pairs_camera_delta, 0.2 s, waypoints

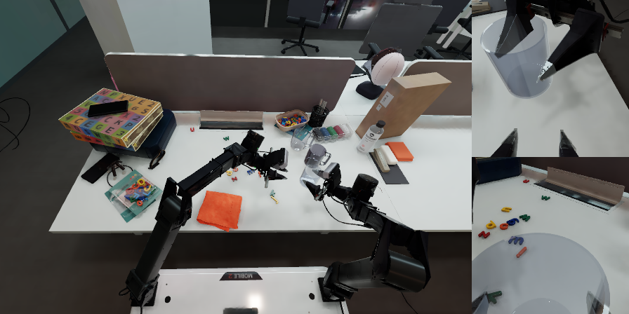R 290 76 809, -70 -41 59, 71 -54 46, 65. L 182 64 784, 87 40 29, -20 82 -53, 26. Camera 817, 3 -62 -79

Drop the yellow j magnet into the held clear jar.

R: position x=+0 y=+0 z=+0 rotation rx=+0.0 ry=+0.1 rz=+0.0 grip=-40 | L: position x=-19 y=+28 z=+28 rotation rx=+1.1 ry=-0.3 rz=+7.8 grip=-1
